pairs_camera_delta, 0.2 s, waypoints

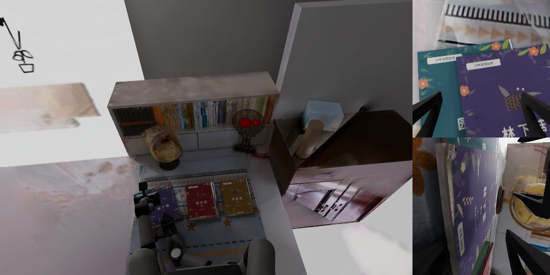R -221 450 1201, -36 -41 84, -14 -87 -48, 60. L -328 352 1249, -7 5 100, 98 -19 7, 90. Camera 1204, -3 -70 -71

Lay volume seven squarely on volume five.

R: position x=+0 y=+0 z=+0 rotation rx=+0.1 ry=+0.0 rz=+0.0 grip=-1 | L: position x=-13 y=-11 z=-7 rotation rx=+0.0 ry=+2.4 rz=+3.9 grip=-1
